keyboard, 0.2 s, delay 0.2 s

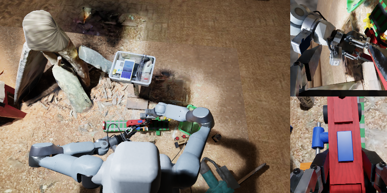R -37 1423 372, -54 84 -12, -10 8 99, 44. L -60 1264 277, 78 34 52, -18 93 -33, 69. Camera 1568, 0 92 40, 100 0 0

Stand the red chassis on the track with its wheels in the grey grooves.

R> a5 f6 w1 i1 e1 l1 x44
